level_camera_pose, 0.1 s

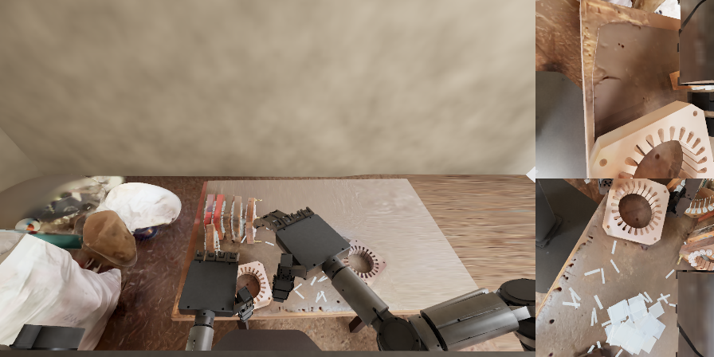R 42 592 274, -14 98 -13, -25 -17 -95, 161, tips -100 2 163, -213 -171 120, -191 -196 121, -52 -80 41, -34 -101 42. L -104 714 257, 0 100 -1, -63 1 78, 97, tips -103 1 160, -159 142 140, -127 154 144, -47 84 40, -29 104 40. Base. Camera 758, 0 70 72, 100 -1 0
R511648319486598487475483405161t500500500i500500500m500500500r500500500l500500500 L474679314500600499437501578097t500500500i500500500m500500500r500500500l500500500 B500500500

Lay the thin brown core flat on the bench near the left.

Rr500500499 L474678314501600499437501578080t500501500m500501500r500500499
